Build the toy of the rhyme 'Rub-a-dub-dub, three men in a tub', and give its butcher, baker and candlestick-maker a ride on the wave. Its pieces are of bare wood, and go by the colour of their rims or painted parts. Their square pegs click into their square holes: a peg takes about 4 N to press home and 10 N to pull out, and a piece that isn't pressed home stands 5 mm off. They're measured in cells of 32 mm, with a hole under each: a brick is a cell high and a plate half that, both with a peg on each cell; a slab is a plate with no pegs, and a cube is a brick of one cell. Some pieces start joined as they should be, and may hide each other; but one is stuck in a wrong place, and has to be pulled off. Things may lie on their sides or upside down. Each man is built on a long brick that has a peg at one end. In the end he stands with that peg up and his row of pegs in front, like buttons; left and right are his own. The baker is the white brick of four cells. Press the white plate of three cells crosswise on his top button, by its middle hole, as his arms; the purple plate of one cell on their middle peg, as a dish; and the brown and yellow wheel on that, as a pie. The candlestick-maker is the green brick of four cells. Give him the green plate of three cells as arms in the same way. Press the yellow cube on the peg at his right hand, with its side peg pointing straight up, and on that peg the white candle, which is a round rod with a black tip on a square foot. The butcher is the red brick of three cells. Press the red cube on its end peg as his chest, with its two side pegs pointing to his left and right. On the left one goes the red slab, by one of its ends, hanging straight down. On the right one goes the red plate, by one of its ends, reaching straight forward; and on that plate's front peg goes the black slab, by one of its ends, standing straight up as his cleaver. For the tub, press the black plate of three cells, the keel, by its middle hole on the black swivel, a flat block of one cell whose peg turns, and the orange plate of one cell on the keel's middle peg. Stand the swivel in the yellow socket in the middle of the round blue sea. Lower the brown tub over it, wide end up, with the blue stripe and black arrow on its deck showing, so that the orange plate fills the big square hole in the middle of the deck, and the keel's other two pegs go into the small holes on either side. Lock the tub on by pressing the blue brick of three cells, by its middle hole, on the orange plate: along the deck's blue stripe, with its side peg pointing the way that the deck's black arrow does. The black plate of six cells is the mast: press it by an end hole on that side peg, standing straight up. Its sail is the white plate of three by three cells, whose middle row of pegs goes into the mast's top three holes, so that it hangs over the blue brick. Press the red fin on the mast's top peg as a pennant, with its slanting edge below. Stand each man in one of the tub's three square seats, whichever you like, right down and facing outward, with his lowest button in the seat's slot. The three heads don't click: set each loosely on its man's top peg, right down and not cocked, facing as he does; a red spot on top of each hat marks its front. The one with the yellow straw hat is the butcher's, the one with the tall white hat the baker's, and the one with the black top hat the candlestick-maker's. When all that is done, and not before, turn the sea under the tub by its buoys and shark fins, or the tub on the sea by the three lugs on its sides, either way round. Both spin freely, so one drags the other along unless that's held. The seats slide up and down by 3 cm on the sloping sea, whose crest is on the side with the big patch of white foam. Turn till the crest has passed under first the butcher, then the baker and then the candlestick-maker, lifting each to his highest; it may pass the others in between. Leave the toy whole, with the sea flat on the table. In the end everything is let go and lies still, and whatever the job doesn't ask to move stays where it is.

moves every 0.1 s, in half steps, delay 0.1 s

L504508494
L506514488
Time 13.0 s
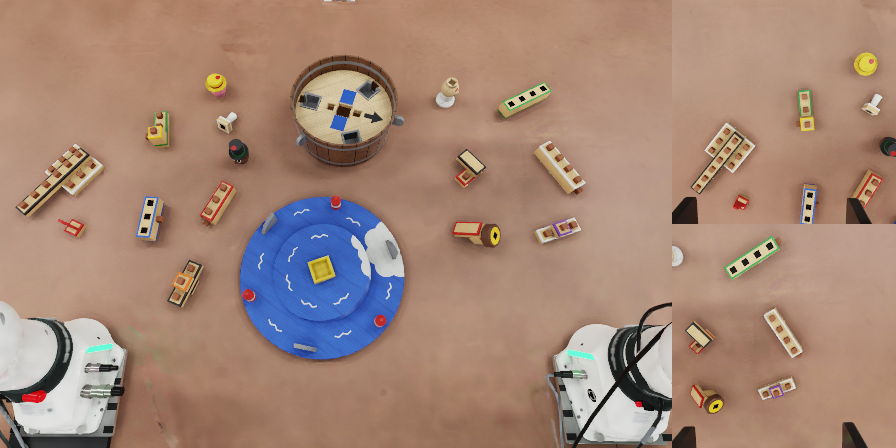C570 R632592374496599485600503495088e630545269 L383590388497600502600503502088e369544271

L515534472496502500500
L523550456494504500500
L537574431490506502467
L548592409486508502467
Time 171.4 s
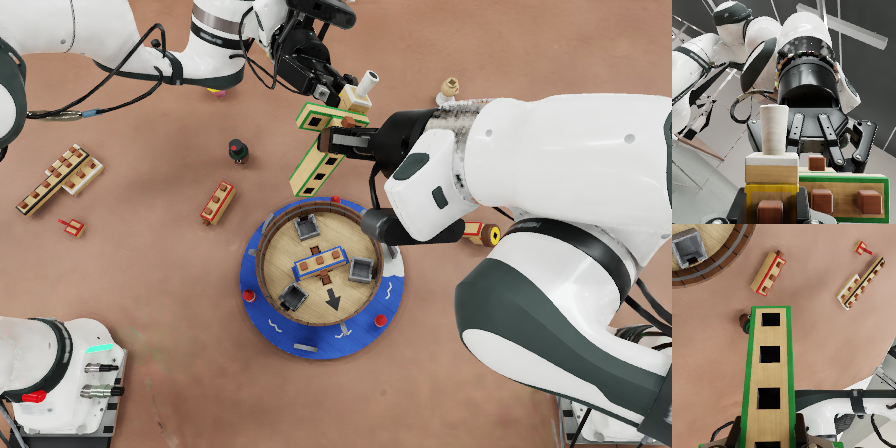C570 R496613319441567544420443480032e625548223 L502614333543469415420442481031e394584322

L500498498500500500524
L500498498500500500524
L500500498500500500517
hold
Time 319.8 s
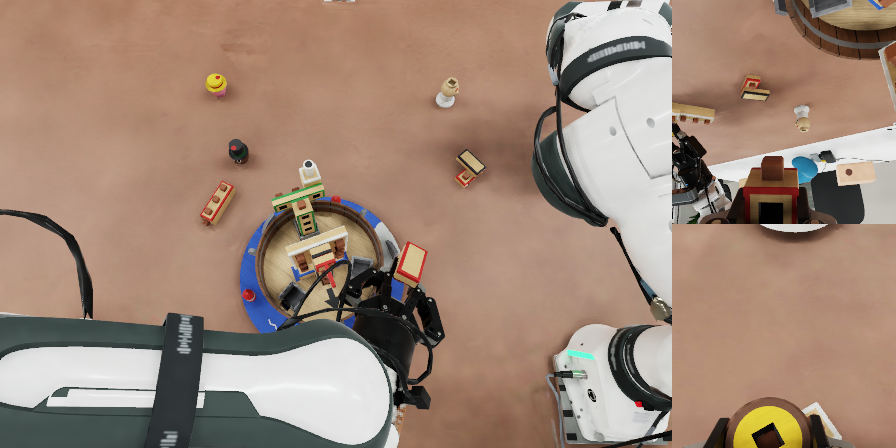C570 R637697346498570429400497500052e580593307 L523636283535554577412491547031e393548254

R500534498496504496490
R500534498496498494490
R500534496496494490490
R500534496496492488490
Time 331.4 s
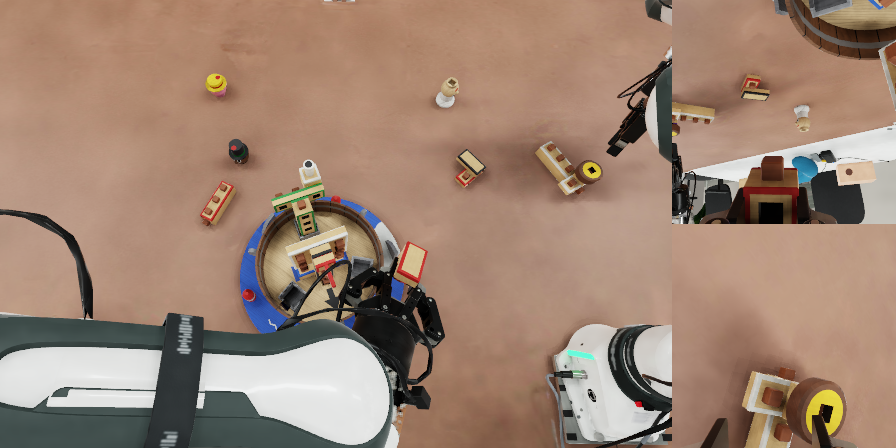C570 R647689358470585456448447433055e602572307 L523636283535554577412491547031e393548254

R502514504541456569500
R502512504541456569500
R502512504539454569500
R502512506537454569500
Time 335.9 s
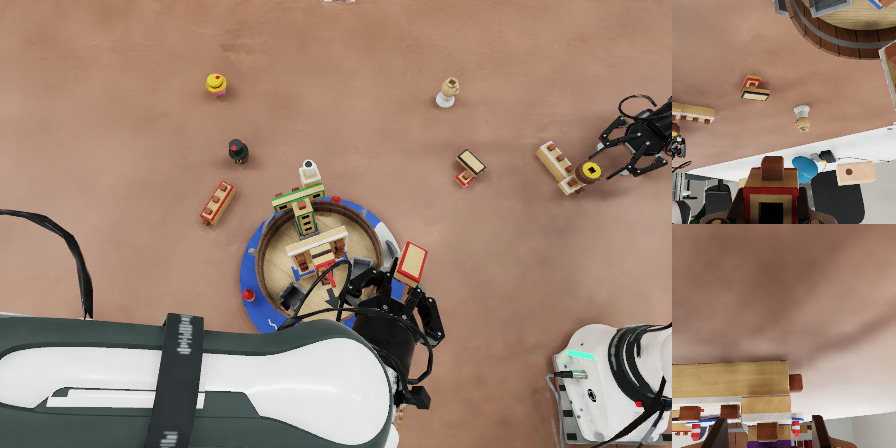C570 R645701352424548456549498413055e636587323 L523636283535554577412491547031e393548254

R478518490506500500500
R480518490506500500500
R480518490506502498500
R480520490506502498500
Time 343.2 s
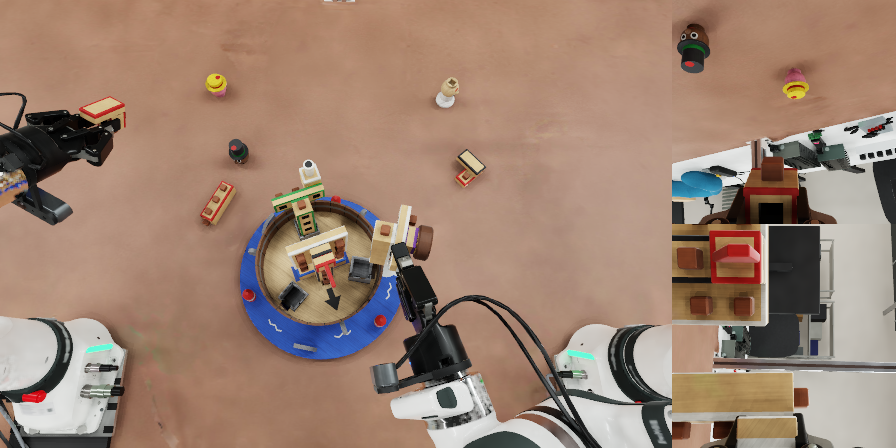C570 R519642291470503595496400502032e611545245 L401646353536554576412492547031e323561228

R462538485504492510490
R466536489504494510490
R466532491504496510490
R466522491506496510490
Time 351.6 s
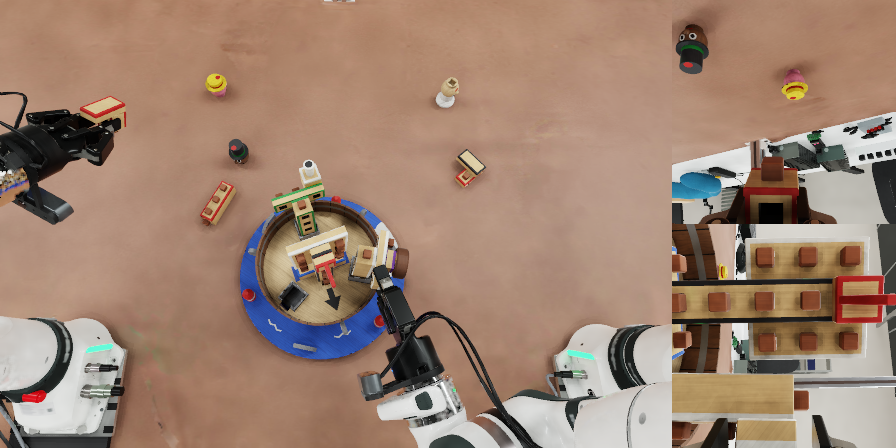C570 R514661288466500594500400499055e587555246 L401647353536554576412491547031e324561228

R502496500
R502496500
R502496500
R502496500
R502496500
R502496500
R502496500
hold
R506498494
R508498488
R512498478
R515498472
R517498468
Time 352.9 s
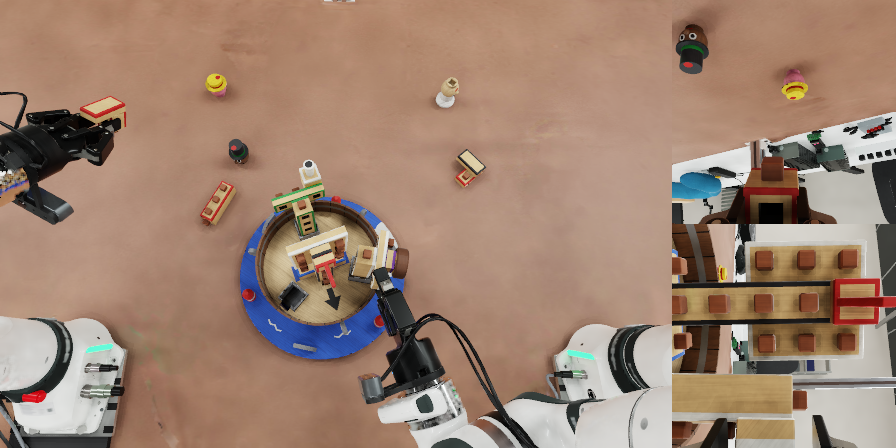C570 R515661287466499594500400499055e587555245 L401647353536554576412491547031e324561228

R517498468
R515500472
R516500476
R516500480
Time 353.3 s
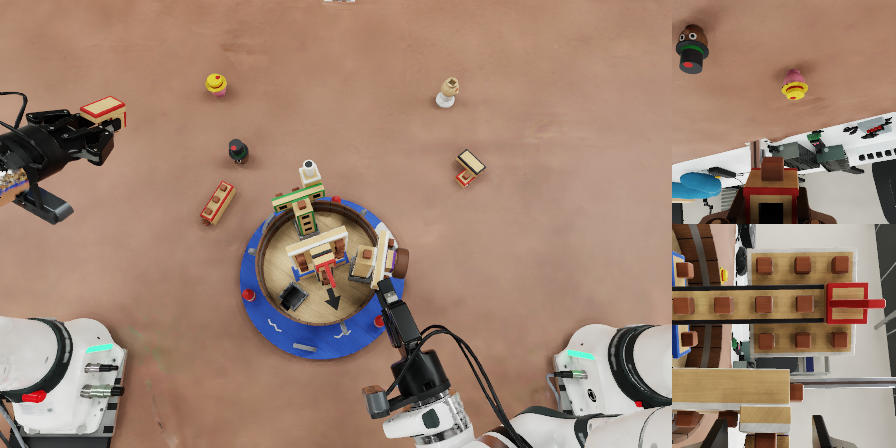C570 R516661283466499594500400499055e588555244 L401647353536554576412491547031e324561228

R514502480
R514502480
R512502482
R510502488
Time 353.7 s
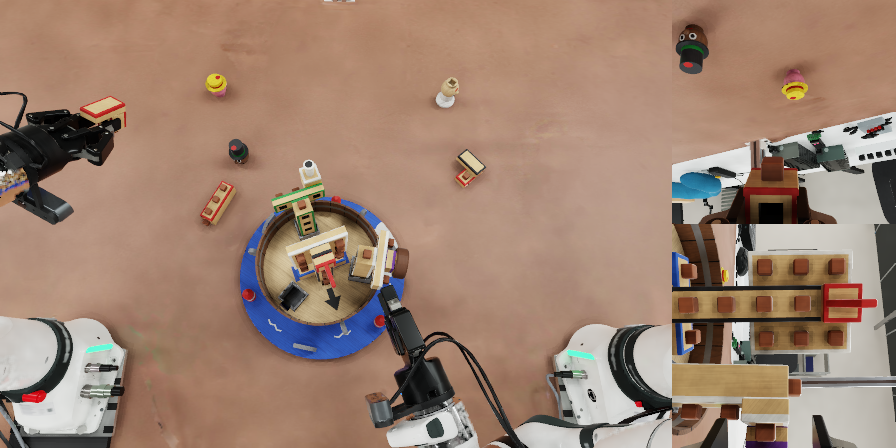C570 R517661280466499594499400499055e588555243 L401647353536554576412491547031e324561228

R508502492
R508504496
R508504498
R508504498
R508504498
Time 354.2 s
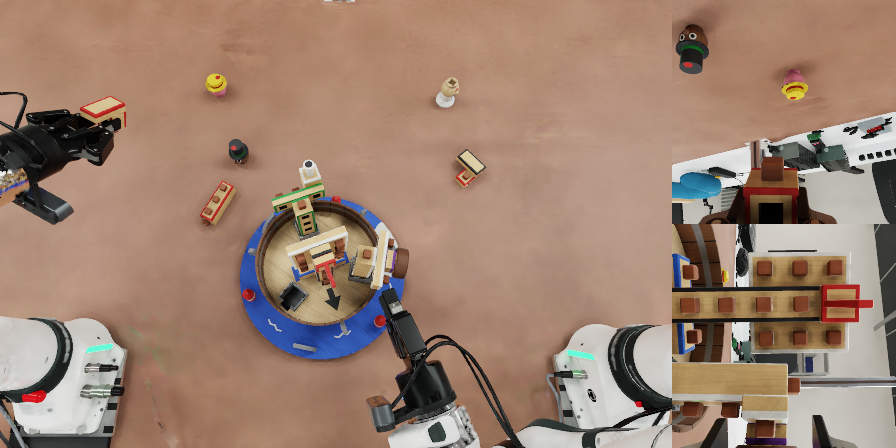C570 R518660279466499594499400499055e588555242 L401647353536554576412491547031e324561228

R506502498
R504502498
hold
hold
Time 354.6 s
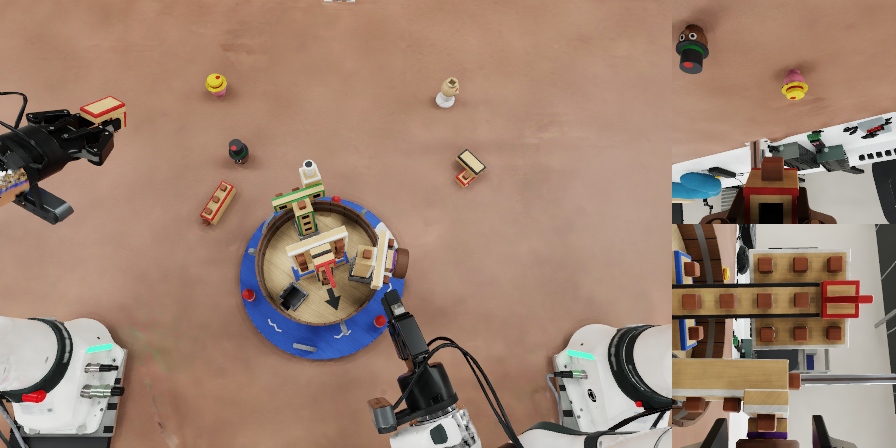C570 R518661278466499594500400499055e588555242 L401647353536554576412491547031e324561228

hold
hold
hold
hold
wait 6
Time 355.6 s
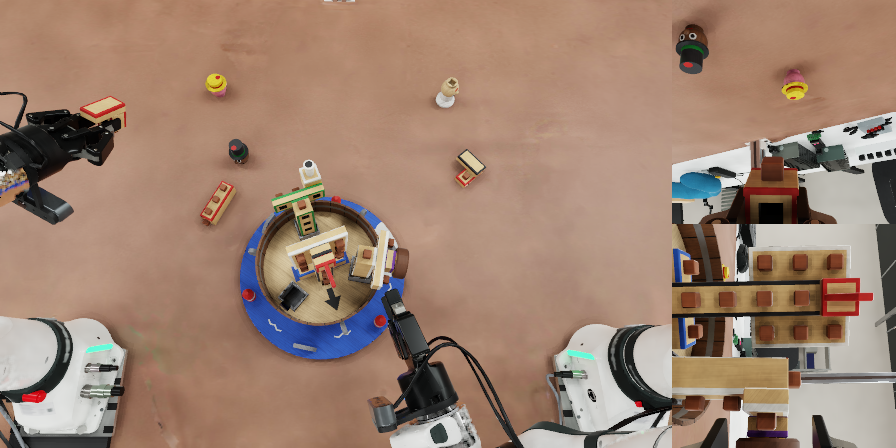C570 R519661279467499594500400499055e588555242 L401647353536554576412491547031e324561228

hold
R502500490
R506498482498500502500
R512476478496506506500
R514450476494512510500
R514412488490520518500
R510380498486526524500
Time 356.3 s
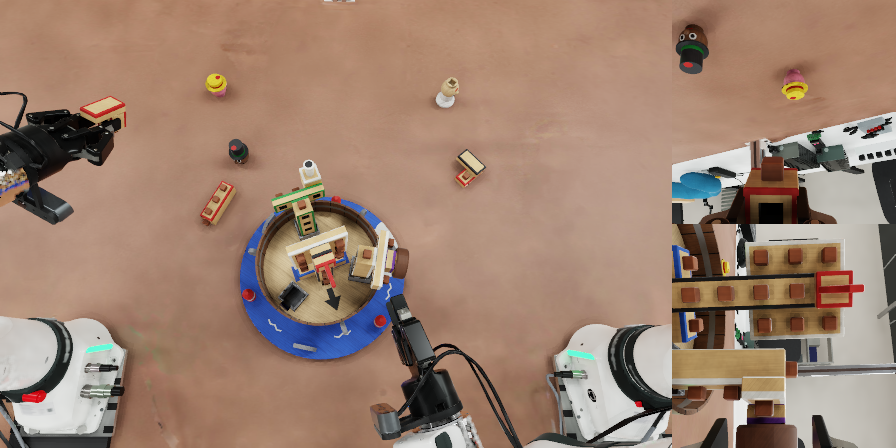C570 R521659276470500595502400501055e590554242 L401647353536554576412491547031e324561228

R523372530483532532500
R537376555481538534500
R558402589475544539500
R570428613471550545500
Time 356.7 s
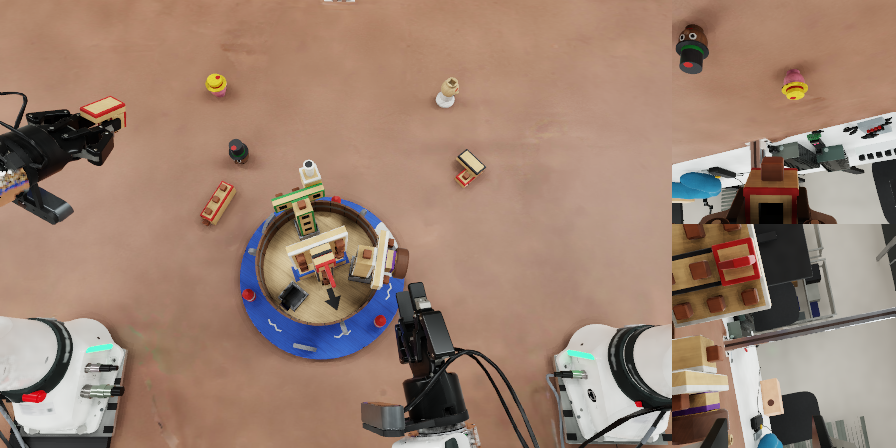C570 R525642280487503599520402506055e602548242 L401647353536554576412491547031e324561228

R577456626467554551500
R583472630465556555500
R583486624465556557500
R580492618465556559500
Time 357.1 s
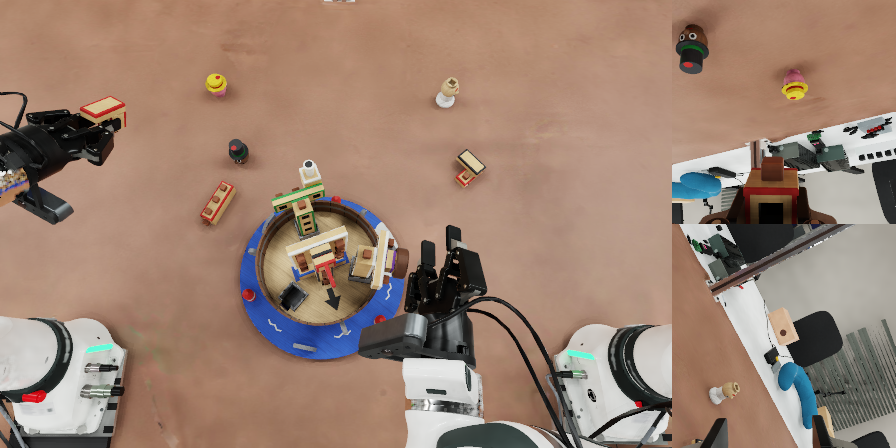C570 R537635298515518597545411509055e615544245 L401647353536554576412491547031e324561228

R578496612467556559500
R574498608467556561500
R570504605467556561500
R566506603467556561500
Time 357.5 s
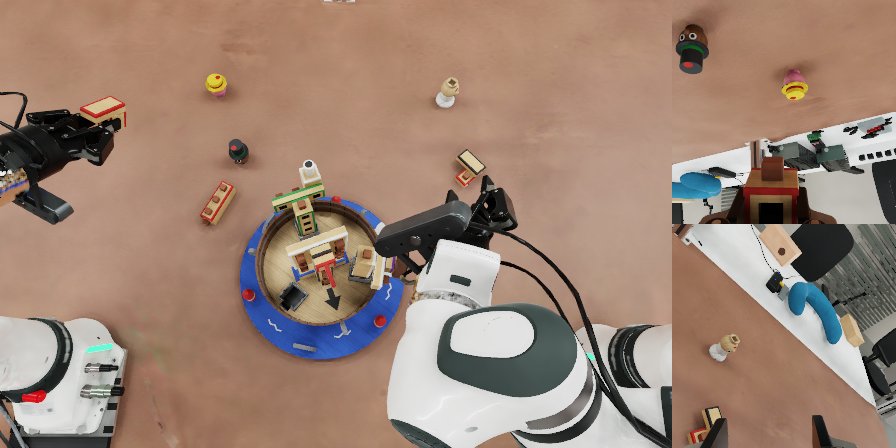C570 R550635316536539585570429503055e625543247 L401647353536554576412491547031e324561228

R562512603469556561500
R558516603469558561500
R556528601469558561500
R552538601469558561500e512500514
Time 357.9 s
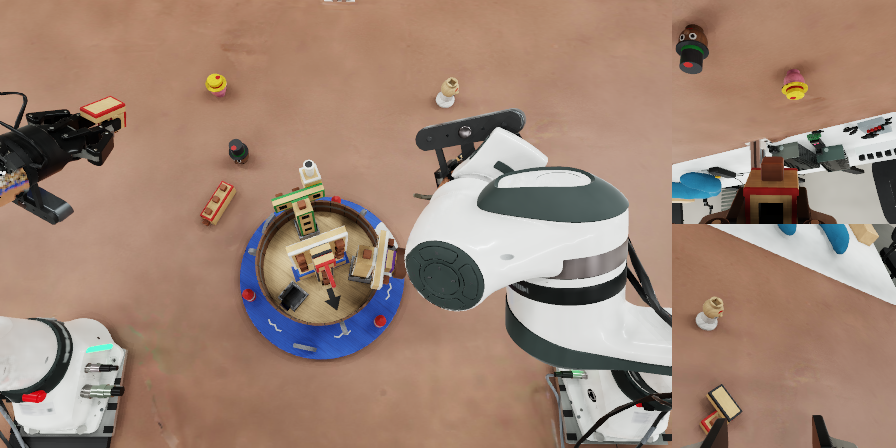C570 R562638331545563564586451488055e632543249 L401647353536554576412491547031e324561228

R546558595471558561500e498500520
R544572593473558559500
R532596579473558557500
R521616568473558555500
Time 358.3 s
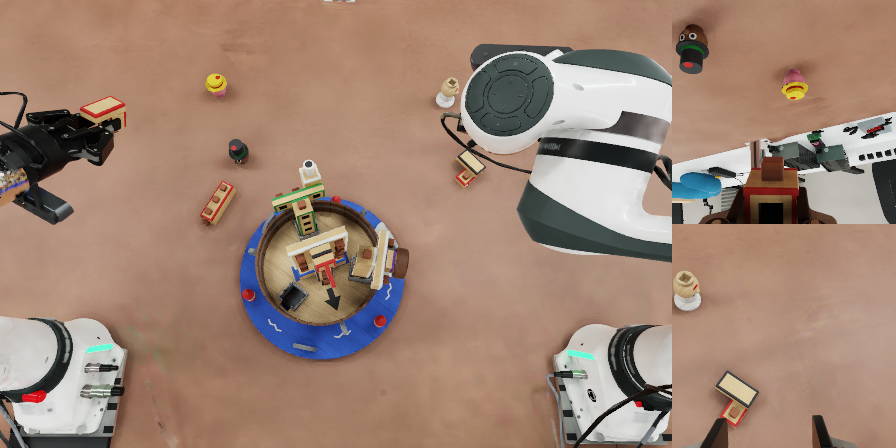C570 R572647344539584538590475465055e633543251 L401647353536554576412491547031e324561228

R505640550473556551500
R499656536475556549500
R495664526477552544500
R496668522479548542500
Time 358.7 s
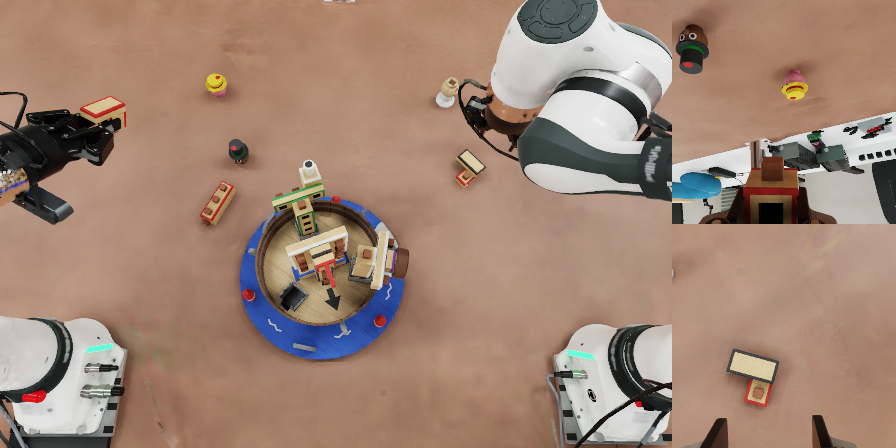C570 R574670350518598512578493438055e625544261 L401647353536554576412491547031e324561228

R498650522483538534500
R502634524487528528500
R503608526494518518500
R502590524498508510500
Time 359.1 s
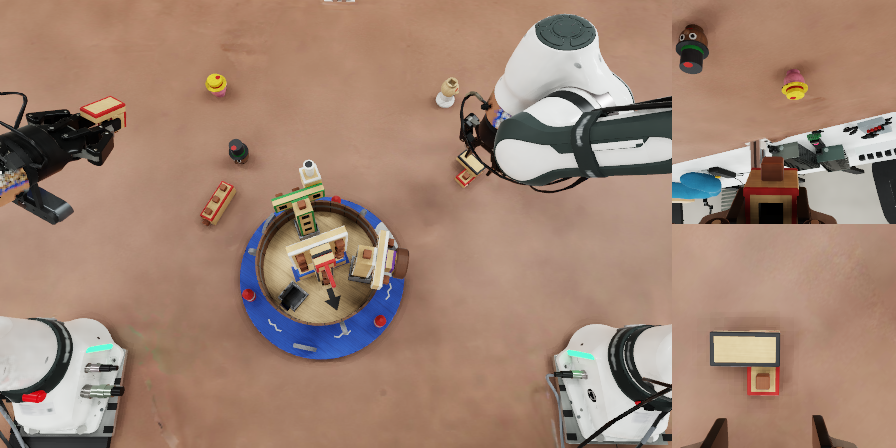C570 R574690350504600500565498424055e616547271 L401647353536554576412491547031e324561228

R500564522
R496544520
R494522520504494502500
R494506522504494502500
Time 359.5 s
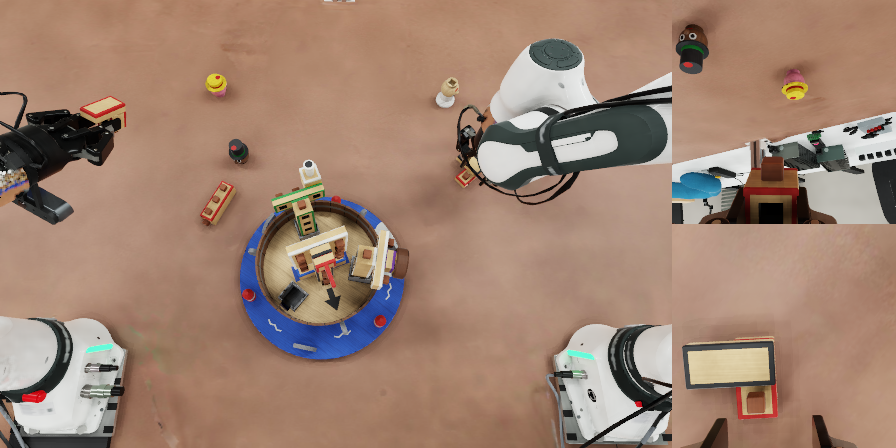C570 R575701350502600498561497421055e609550277 L401647353536554576412491547031e324561228

R496498524504494502500
R497496526504494504500
R496496524504494504500
R496496524504492502500
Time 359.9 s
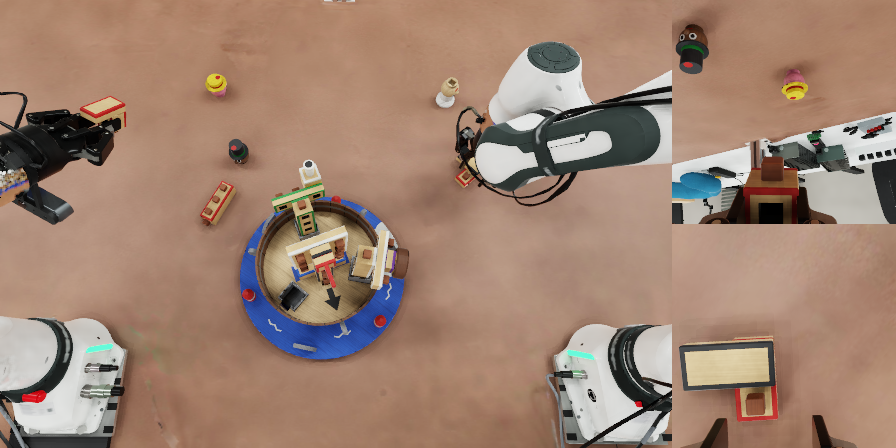C570 R574701350501600498561498421055e608551278 L401647353536554576412491547031e324561228

R496498520504494502500
R496500514
R498502508
R500504502
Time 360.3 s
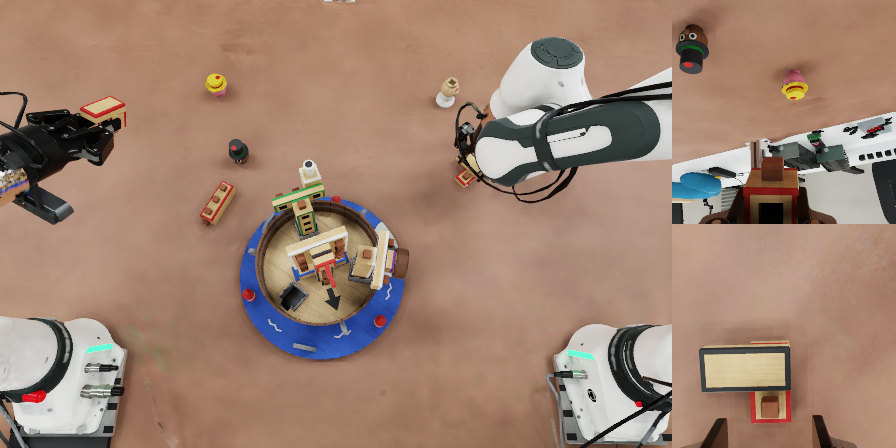C570 R574701353500600500563500422055e608551278 L401647353536554576412491547031e324561228

hold
hold
hold
hold
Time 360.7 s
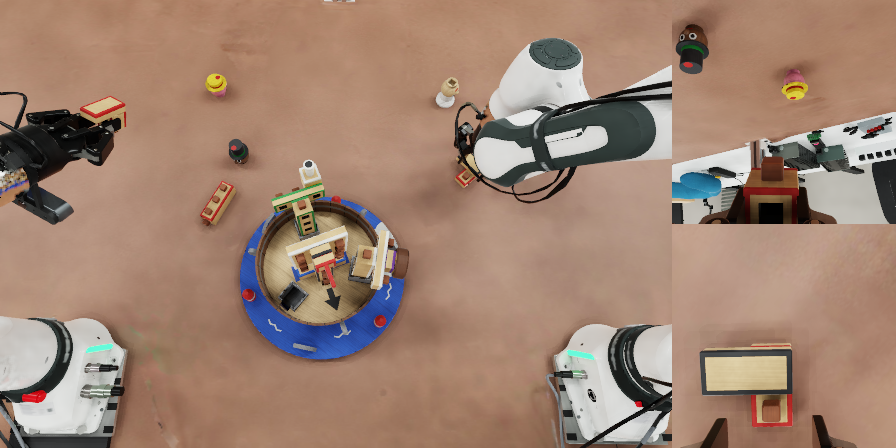C570 R574701353500600500563500423055e607551279 L401647353536554576412491547031e324561228

hold
R500508500
R500516500
R500532500
R502542498
R502544498
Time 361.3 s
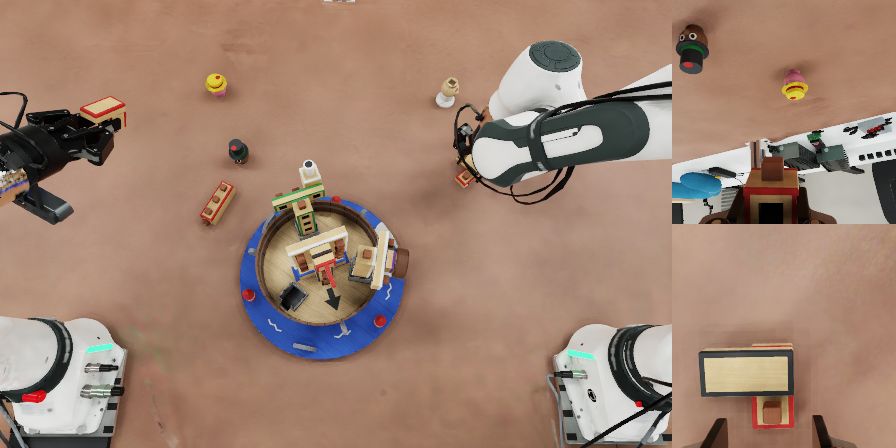C570 R574703353499600500563500422055e606552280 L401647353536554576412491547031e324561228

R502538500
R502530502
R500522504
R500520504
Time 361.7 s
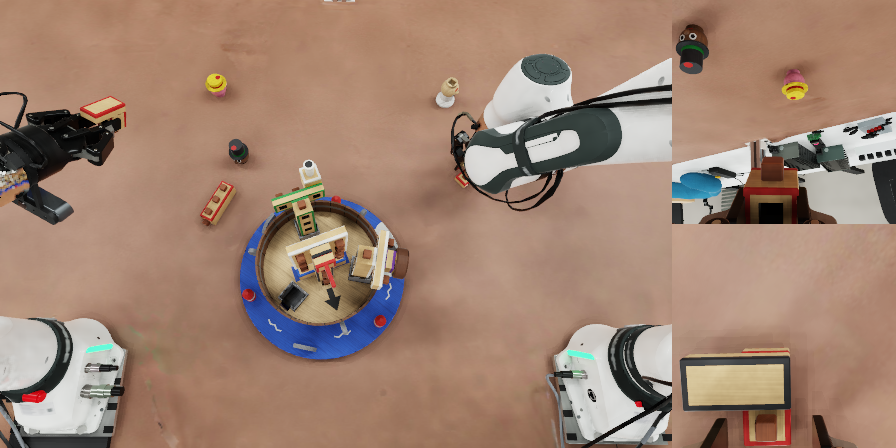C570 R574709352500600500563500423055e603554283 L401647353536554576412491547031e324561228

R500516502
R500518502
R500518502
R500514502
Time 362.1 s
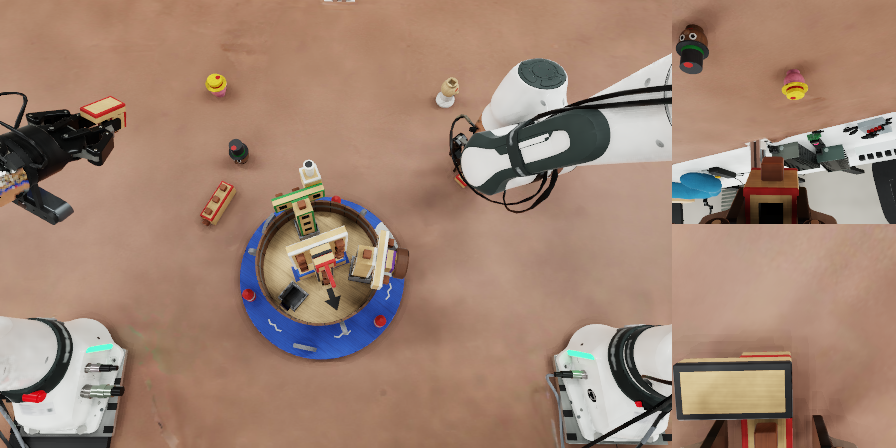C570 R574711353500600500563500423055e601556284 L401647353536554576412491547031e324561228

R500510502
R500504502
hold
hold
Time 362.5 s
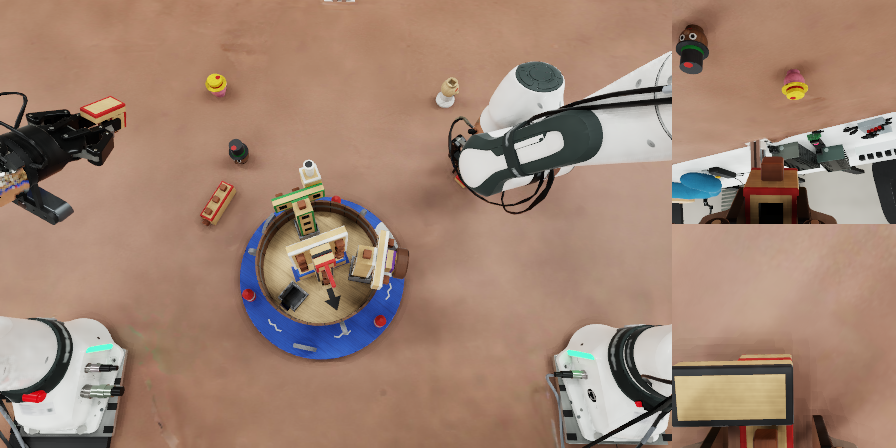C570 R574713353500600500563500423055e601556285 L401647353536554576412491547031e324561228

hold
hold
hold
R500500498500500500460 L508498502500496496490
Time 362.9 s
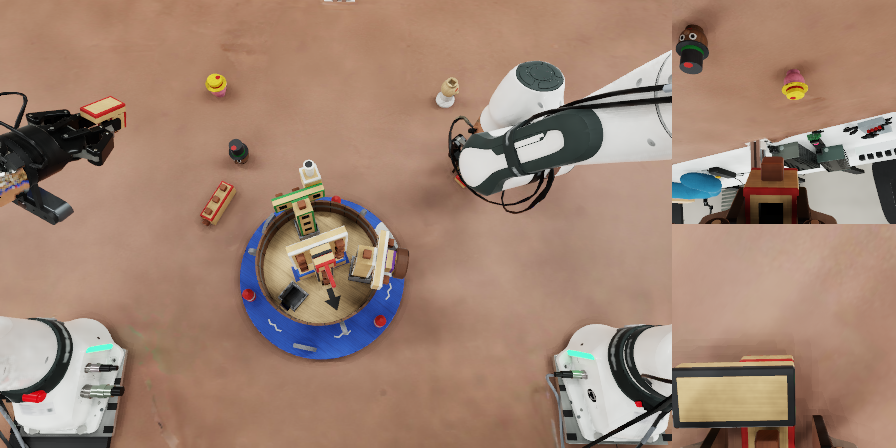C570 R574713353500600500563500423055e601557285 L401647353536554576412491547031e324561228

R500500498500500500460 L516494502500494494490
R500500500500500500460 L542484505496486484490
R500500500500500500461 L566474507493480474490
R500500500500500500469 L594464508491470458490
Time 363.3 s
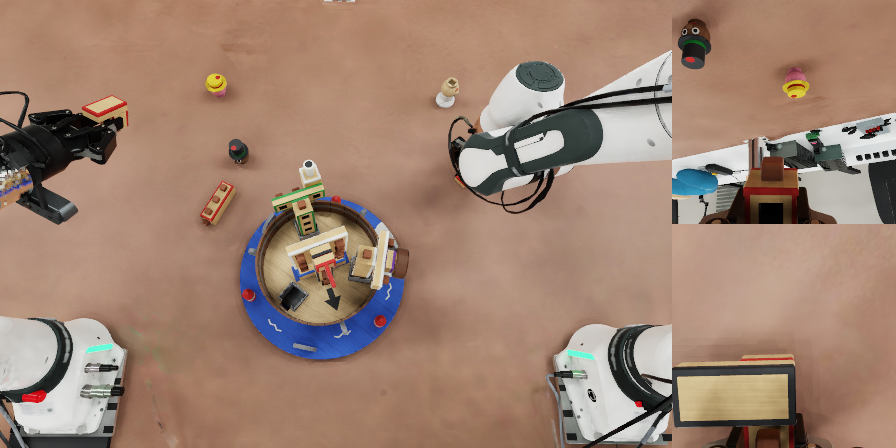C570 R574713353500600500563500423031e601557285 L403646353535553577410495544031e323561230

R500500500500500500469 L608462510487462448490
R500490500500500500469 L616460508485454438490e483486572
R500480500 L614458506483452432490e498480580
R500454500 L606460506481448430490
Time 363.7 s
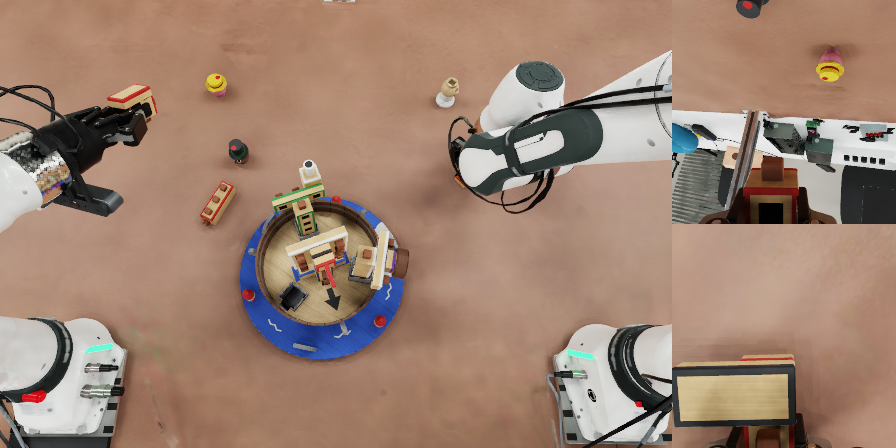C570 R574713353500600500563500423031e601556285 L419640355533548581406521526031e321559238

R502426498 L598464512479448430490
R482394496494506506490 L594466518479446430490
R462370491488514512490 L594468522479446430490
R432350489478524522490 L594470522477446432490e592444574
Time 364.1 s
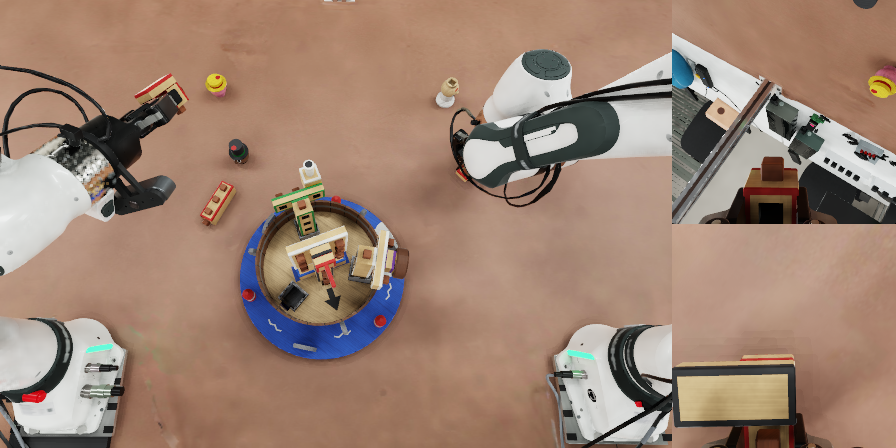C570 R573706355498600500563501422031e604554283 L433634354530543585417556500031e323556248

R412342492473532533490 L596472522477446434490e607444562
R400344494467538541490 L597472524477444434490
R398350498463542545490 L597474526479444434490
R400358500459546549490 L601474526479444434490
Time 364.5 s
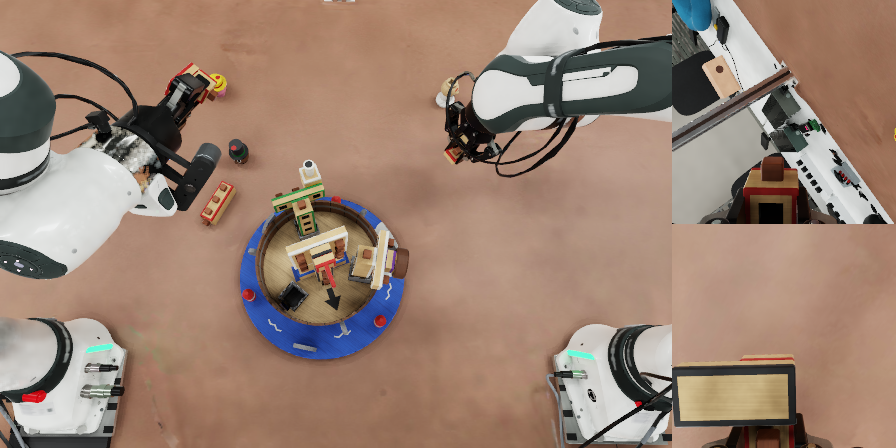C570 R559685355479597489551501414031e612549276 L447628355523542587446580475031e334550257

R400364502455548551490 L603474526477444434490
R400366502453548553490 L609470528477444434490
R400366502453548553490 L613466528479442434490
R400364500451548553490 L615464530481448442490
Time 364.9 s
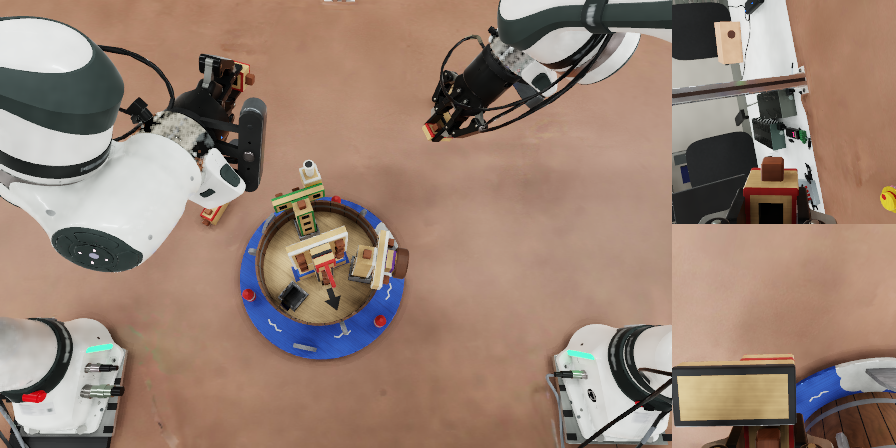C570 R542666357449583479530495405031e615548275 L462623356517545588485589457031e350545262

R400364498451548553490 L615466528483452450490
R400362498451548551490 L603474528487464466490
R400360496451546551490 L589478526490474478490
R400358494453544549490 L571486525494482490490
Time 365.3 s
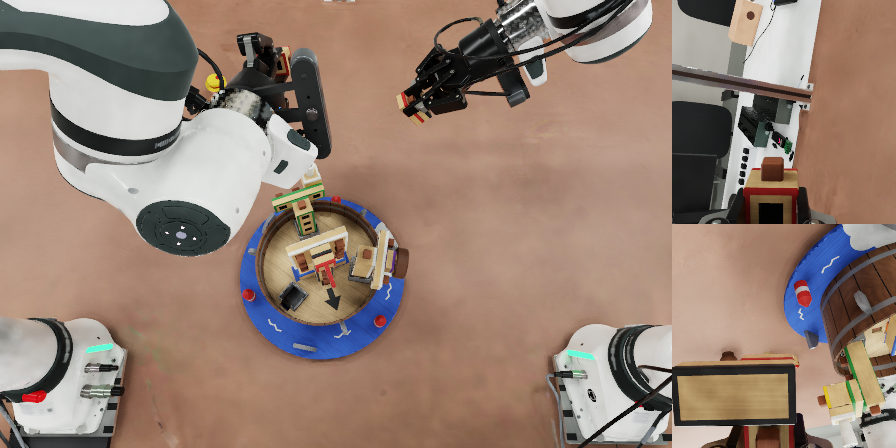C570 R526647360422559480509480402031e616548275 L479618357512547587516586451031e366543264

R400356492453540547490 L554488523494486496490
R408366490459532539490 L538490519496490498490
R416376488463526535490 L528490517496490500490
R428396487471520525490 L512492516496492500490
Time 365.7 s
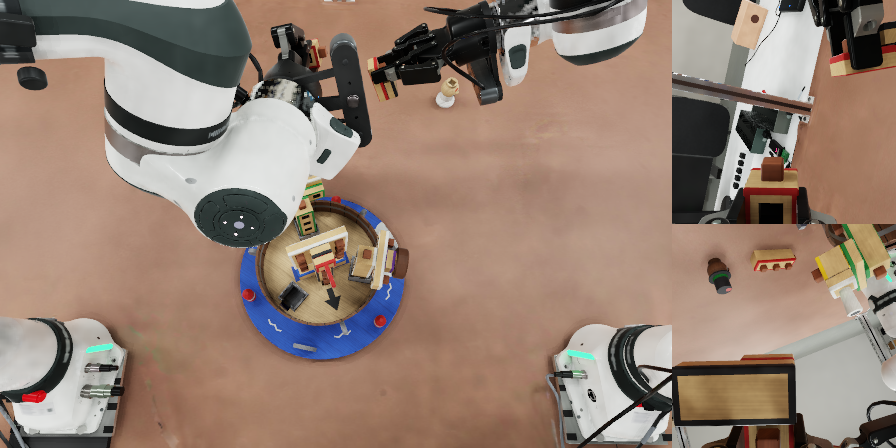C570 R511628362407535490497463407031e616547273 L489616359511548587521585451031e376544265

R438412489476516518490 L502496514494492502490
R454436489480512510490 L494498514494492502490
R468452489484508506490 L490498512494492502490
R482468488488504502490 L490498512494492502490
